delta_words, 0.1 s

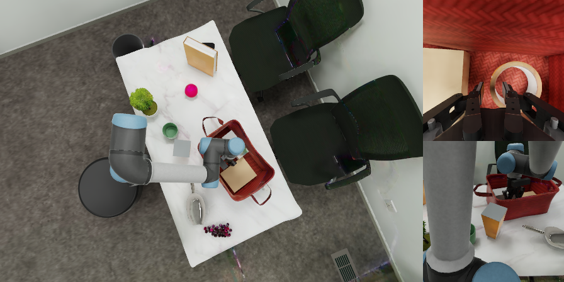R 65 1448 65, -16 98 -14, -67 0 75, 32. Camera 1508, 0 99 11, 100 0 0

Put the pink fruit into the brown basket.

R left 1 up 78 away 10 tipaway 1 ccw 1 tipright 1 close 1
